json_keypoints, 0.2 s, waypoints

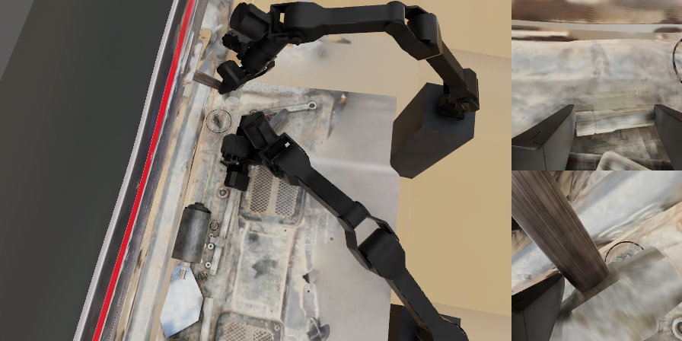R 583 -180 163, 54 40 -75, -32 -72 -61, 70. L 570 -46 49, 72 -10 -68, -3 -99 11, 48. Camera 426 260 1036, 6 -27 -96, -98 -21 0
{"right": {"points": [518.7, -227.0, 252.3, 597.3, -147.2, 190.2, 568.7, -212.0, 135.3]}, "left": {"points": [482.8, -34.1, 130.8, 568.9, -79.7, 52.9, 570.7, -12.1, 45.1]}}

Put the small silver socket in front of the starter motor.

{"right": {"points": [517.7, -226.3, 252.5, 593.6, -154.3, 184.2, 571.2, -204.6, 141.7]}, "left": {"points": [475.9, -30.1, 146.5, 561.4, -73.3, 68.1, 563.8, -12.5, 61.0]}}
